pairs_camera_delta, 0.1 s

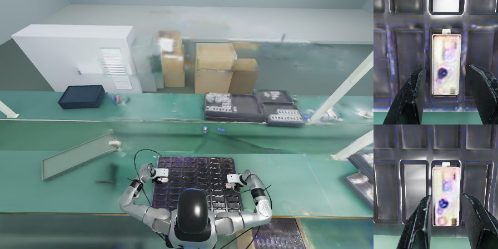R 285 382 979, -39 59 71, -1 -77 64, 27. L -165 356 1009, 36 60 71, -1 77 -64, 39. Camera 1033, 1 -64 -77

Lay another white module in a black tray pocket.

R: position x=+0 y=+1 z=+2 rotation rx=+0.1 ry=-0.1 rz=+0.0 grip=-11 | L: position x=-25 y=-11 z=-21 rotation rx=+0.1 ry=+1.0 rz=-0.2 grip=+7
